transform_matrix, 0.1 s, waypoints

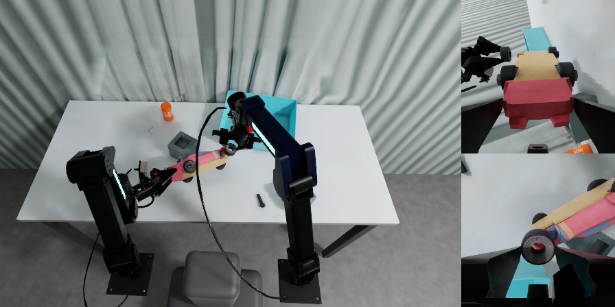R 403 -34 201, 8 24 -97, -2 97 24, 44. L 312 176 136, 64 -75 -15, 11 28 -95, 91. Camera -142 -32 1003, 54 0 -84, 4 -100 2
right matrix: -0.997 -0.022 0.077 0.403 -0.003 0.971 0.240 -0.034 -0.080 0.239 -0.968 0.201; gripper: 0.044
left matrix: -0.762 0.106 0.639 0.312 -0.595 0.277 -0.755 0.176 -0.257 -0.955 -0.148 0.136; gripper: 0.091

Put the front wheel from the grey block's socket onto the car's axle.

right matrix: -0.996 -0.039 0.080 0.402 -0.018 0.968 0.249 -0.026 -0.087 0.247 -0.965 0.199; gripper: 0.000
left matrix: -0.758 0.095 0.645 0.312 -0.603 0.273 -0.749 0.177 -0.247 -0.957 -0.149 0.136; gripper: 0.053
